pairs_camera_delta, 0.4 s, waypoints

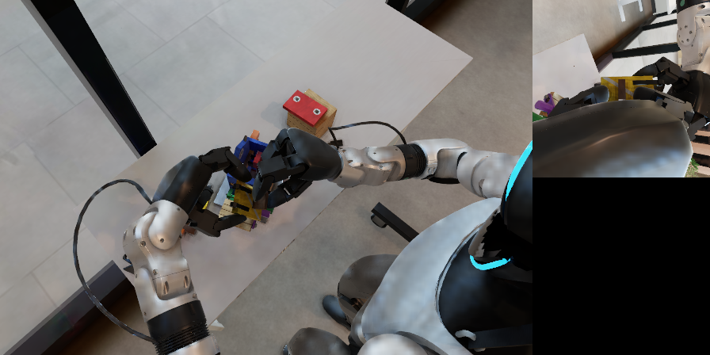R -4 30 518, -71 69 17, -47 -28 -84, 27, tips -20 70 129, -22 104 124, -51 43 53. L -36 28 503, 83 22 50, 10 -96 26, 48, tips 21 51 128, 19 103 126, 47 33 51. Camera 719, 0 -41 -91

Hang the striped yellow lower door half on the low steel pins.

R: position x=-2 y=-1 z=+0 rotation rx=+0.9 ry=-0.3 rz=+0.5 grip=-17 thumb thumb_x=+1 thumb_y=+8 thumb_z=-2 index index_x=+2 index_y=-6 index_z=-2 | L: grip=-24 thumb thumb_x=+0 thumb_y=+0 thumb_z=+0 index index_x=+0 index_y=+0 index_z=+0
